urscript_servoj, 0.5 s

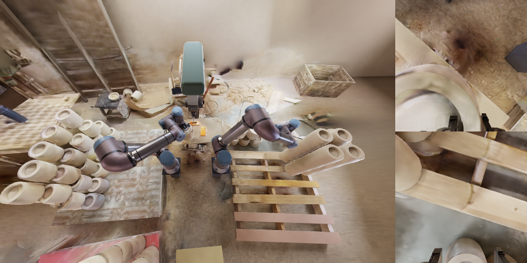R joints 11 -62 99 -127 -90 -93, 243 -809 367, 0 1 -100, -25 97 1, 61. L joints 41 -124 135 -101 -91 -94, 260 128 504, -1 -1 -100, -71 71 0, 28. Camera -340 -8 1534, 51 -1 -86, -1 -100 0
servoj([0.1845, -1.0736, 1.7195, -2.2086, -1.5779, -1.6303]) # right
rq_move(79) # right
servoj([0.7101, -2.1655, 2.3630, -1.7665, -1.5856, -1.6379]) # left
rq_move(174) # left

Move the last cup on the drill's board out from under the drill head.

servoj([0.3641, -2.1195, 2.1720, -1.6223, -1.5861, -1.9066]) # left
rq_move(255) # left
